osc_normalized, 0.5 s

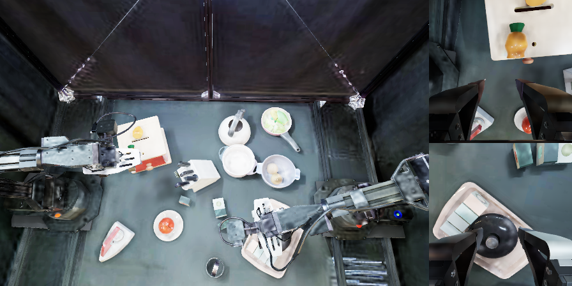R -82 -166 94, -1 6 -100, 98 17 0, 47. L 82 259 160, 18 6 -98, 23 -97 -1, 41. Camera -140 -26 922, 38 1 -93, 3 -100 0

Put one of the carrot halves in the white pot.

[-0.022, -0.187, -0.062, -0.035, 0.001, -0.125, -0.54, 0.153, -0.036, 0.011, -0.003, 0.022, 0.108, -0.54]
